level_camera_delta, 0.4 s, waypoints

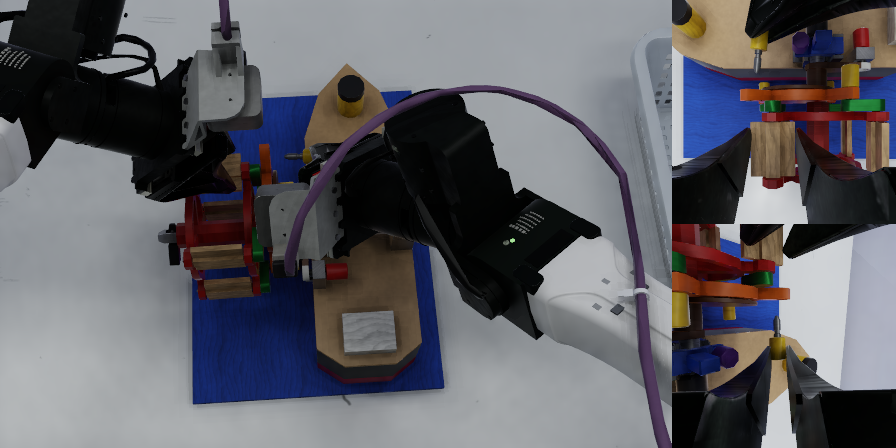R -9 700 340, -76 49 43, -7 -72 69, 12. L -91 692 333, 77 63 8, 7 4 -100, 34. Camera 860, 1 93 37, 100 -1 0

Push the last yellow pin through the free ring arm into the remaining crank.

R498495498501499502488 L498502495497499501501
